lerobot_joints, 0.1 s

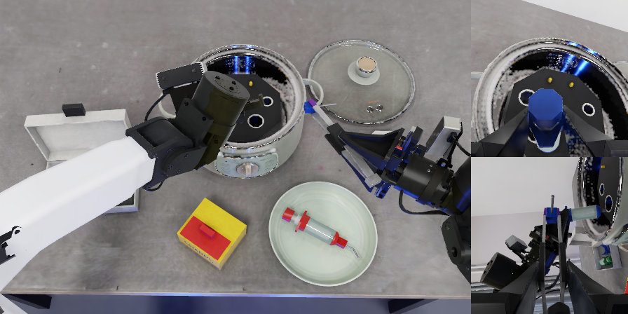R joints 4 66 29 35 -56 91, 302 -136 236, 51 86 -6, -9 -1 -100, 24. L joints -42 96 75 -18 -32 -42, 407 58 187, 81 -5 -58, 13 -96 26, 28. Camera -1 5 754, 47 2 -88, 4 -100 0
{"right_j1.pos": 3.7, "right_j2.pos": 66.3, "right_j3.pos": 29.1, "right_j4.pos": 35.1, "right_j5.pos": -56.2, "right_j6.pos": 90.7, "right_grip.pos": 27, "left_j1.pos": -42.3, "left_j2.pos": 96.2, "left_j3.pos": 74.5, "left_j4.pos": -18.0, "left_j5.pos": -31.6, "left_j6.pos": -42.0, "left_grip.pos": 32}

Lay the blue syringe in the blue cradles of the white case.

{"right_j1.pos": 3.7, "right_j2.pos": 66.3, "right_j3.pos": 29.1, "right_j4.pos": 35.1, "right_j5.pos": -56.2, "right_j6.pos": 90.7, "right_grip.pos": 13, "left_j1.pos": -41.3, "left_j2.pos": 91.4, "left_j3.pos": 69.9, "left_j4.pos": -14.5, "left_j5.pos": -27.4, "left_j6.pos": -50.1, "left_grip.pos": 18}
